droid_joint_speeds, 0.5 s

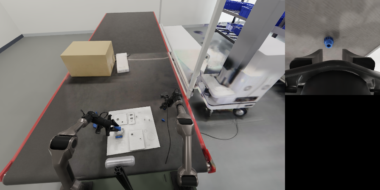R joints -6 143 -125 17 62 -43, 564 -302 49, 28 21 -94, -53 85 3, 39. L joints -8 114 -74 -49 61 -72, 361 102 92, 0 -66 -75, -100 0 0, 32. Camera -122 -68 925, 69 -4 -72, -8 -100 -2

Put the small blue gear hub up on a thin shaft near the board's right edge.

[0.00, 0.00, 0.01, -0.01, -0.01, 0.00, 0.54, 0.00, 0.00, 0.00, 0.01, -0.01, -0.01, 1.00]
